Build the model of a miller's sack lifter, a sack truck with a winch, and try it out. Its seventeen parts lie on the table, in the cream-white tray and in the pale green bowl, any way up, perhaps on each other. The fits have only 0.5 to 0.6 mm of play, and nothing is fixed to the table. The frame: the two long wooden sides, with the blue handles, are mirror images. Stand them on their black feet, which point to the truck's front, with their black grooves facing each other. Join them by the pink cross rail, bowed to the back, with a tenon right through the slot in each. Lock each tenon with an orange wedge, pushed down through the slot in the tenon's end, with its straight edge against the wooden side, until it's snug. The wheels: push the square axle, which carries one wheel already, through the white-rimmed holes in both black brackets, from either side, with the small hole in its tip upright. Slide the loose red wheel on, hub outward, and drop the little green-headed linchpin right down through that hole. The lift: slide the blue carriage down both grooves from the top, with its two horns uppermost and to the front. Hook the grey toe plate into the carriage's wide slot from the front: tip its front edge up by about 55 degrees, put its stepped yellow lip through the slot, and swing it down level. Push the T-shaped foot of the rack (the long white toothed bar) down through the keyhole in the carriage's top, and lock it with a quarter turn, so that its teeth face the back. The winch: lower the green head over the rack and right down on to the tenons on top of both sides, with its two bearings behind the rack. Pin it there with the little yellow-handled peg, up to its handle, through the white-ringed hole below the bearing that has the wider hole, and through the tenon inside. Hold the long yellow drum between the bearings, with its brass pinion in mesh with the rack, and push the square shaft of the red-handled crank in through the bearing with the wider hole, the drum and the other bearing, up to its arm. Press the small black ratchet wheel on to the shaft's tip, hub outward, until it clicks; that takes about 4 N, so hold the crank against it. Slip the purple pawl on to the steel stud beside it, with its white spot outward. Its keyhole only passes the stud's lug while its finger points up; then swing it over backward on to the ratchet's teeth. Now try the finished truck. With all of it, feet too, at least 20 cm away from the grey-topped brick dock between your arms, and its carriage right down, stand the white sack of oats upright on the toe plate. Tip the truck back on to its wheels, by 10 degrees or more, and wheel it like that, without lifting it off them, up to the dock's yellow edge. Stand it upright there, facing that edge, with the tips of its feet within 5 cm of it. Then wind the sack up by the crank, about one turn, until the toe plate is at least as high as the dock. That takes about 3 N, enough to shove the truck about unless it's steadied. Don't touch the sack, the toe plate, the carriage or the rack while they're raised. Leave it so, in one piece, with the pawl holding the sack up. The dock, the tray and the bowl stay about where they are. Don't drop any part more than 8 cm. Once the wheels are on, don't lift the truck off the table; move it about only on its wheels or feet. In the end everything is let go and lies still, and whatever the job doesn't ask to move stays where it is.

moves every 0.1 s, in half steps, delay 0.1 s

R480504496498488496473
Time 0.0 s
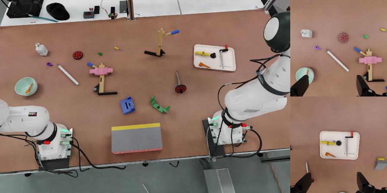C565 R630644462498600491600501492088e624598352 L360643436499600506600501503089e361594314

R460506494499476492473
R439512490497462486474
R427516485498454480488
R423518481498450478500
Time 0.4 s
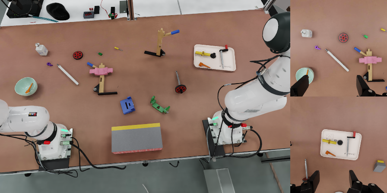C565 R624645461501599490600499503061e623598352 L360643436499600506600501503089e361594314

R426518479500448478500
R430520480500446478500
R434518476502446478500
R434520474502446478500
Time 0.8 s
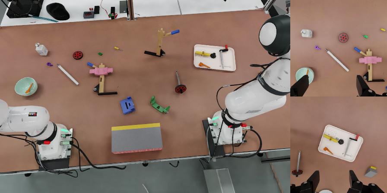C565 R610649460514598489595490529062e619598352 L360643436499600506600501503089e361594314

R434520472502444480500
R436520472502444480500
R436520472502444478500
R438522474502446478500
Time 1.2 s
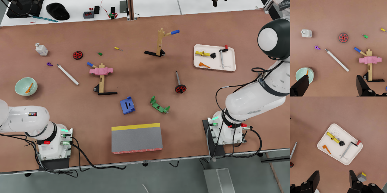C565 R598654457525597493583483553062e616597349 L360643436499600506600501503089e361594314

R438522474502446478500
R438524476502446480500
R440524479502444480500
R440524479502444480500
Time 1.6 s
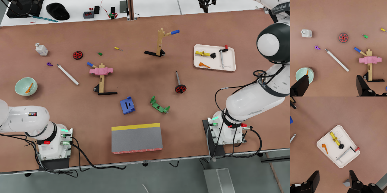C565 R586659454535594499564477573062e613597347 L360643436499600506600501503089e361594314

R440524479502444478500
R439524481502444478500
R439524481502444478500
R439526483502444480500
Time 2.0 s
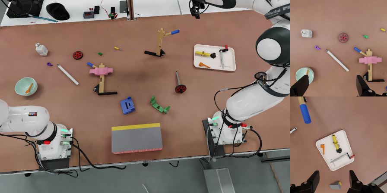C565 R575664451542590509540473588062e611597346 L360643436499600506600501503089e361594314

R439526486502444480500
R439528488502444480500
R437530490502444480500
R435534490502446480500
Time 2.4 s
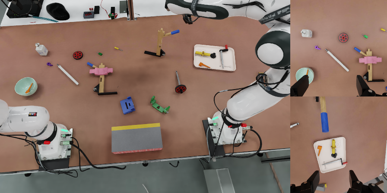C565 R564670449546587520513472595062e609597344 L360643436499600506600501503089e361594314

R434536492502446478500
R432540496500444478500
R430542500500444478500
R430546502500444480500
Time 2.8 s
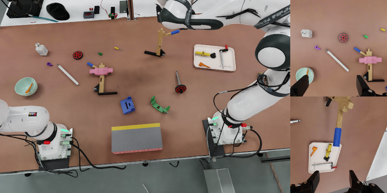C565 R553676446547582532484472595062e607597344 L360643436499600506600501503089e361594314

R430546502500446480500
R431548504500446480500
R431548504500446480500
R431552504500444480500
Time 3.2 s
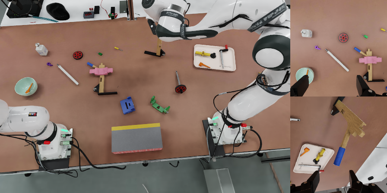C565 R543684445545578543457476587062e604598345 L360643436499600506600501503089e361594314

R431554504498444480500
R433558506498444480500
R435558508498446480500
R439562513500446480500
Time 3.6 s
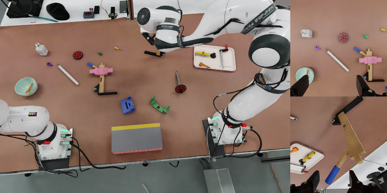C565 R533692445539575553434483573062e601600347 L360643436499600506600501503089e361594314

R443566513500446480500
R450570518500444480500
R456574520498444480500
R468574525498446480500
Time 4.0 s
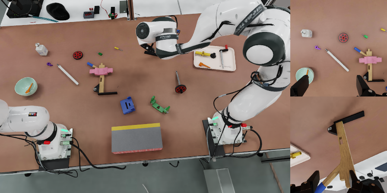C565 R525703446530572562415490553062e598602351 L360643436499600506600501503089e361594314

R479572530498448482500
R494562540499462486500
R504554545499474490500
R503532534501484494500
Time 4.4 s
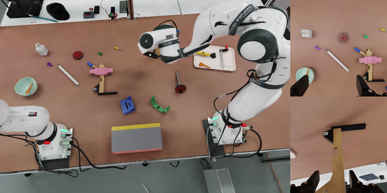C565 R522714450522571567405499533062e596604355 L360643436499600506600501503089e361594314

R498516524500490496500
R493502513502492498500
R489494511502492500500
R489492511502494500500
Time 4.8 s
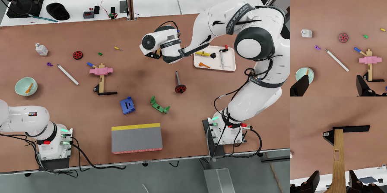C565 R524718452521571567405501530062e596605358 L360643436499600506600501503089e361594314

R491492511502494500500
R495494512
R497496510
R499498506
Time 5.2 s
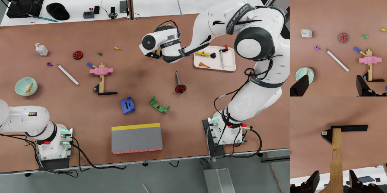C565 R523717453520571568404500527062e596605358 L360643436499600506600501503089e361594314

hold
hold
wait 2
R503512514
R504520524
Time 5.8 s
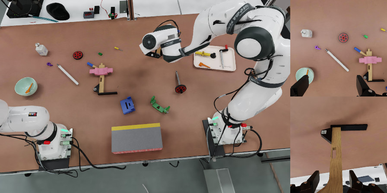C565 R523717453519571568404500527062e596606358 L360643436499600506600501503089e361594314

R504524526
R503530528
R500528524
R498526522
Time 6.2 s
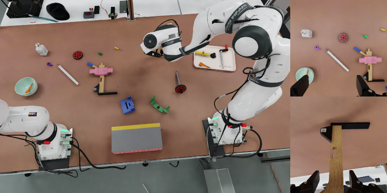C565 R524719457519570568404501526062e596607360 L360643436499600506600501503089e361594314

R498520518
R499518516
R499518514
R499518514
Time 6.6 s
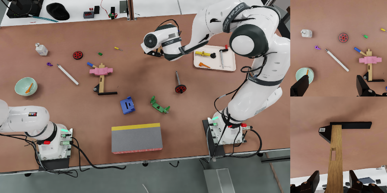C565 R524722460519571568403501526062e595608363 L360643436499600506600501503089e361594314

R499518512
R497514508
R495510506
R496506504
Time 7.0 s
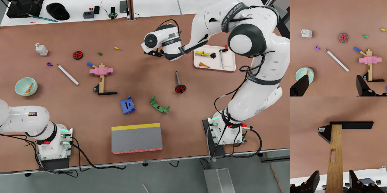C565 R525724461519571568403502526062e594609364 L360643436499600506600501503089e361594314

R496504502
R496504502
R498504500
R498504500
R498504500
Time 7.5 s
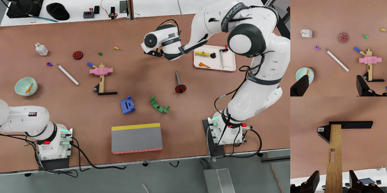C565 R525724462519571568404501526062e594610365 L360643436499600506600501503089e361594314

hold
hold
hold
hold
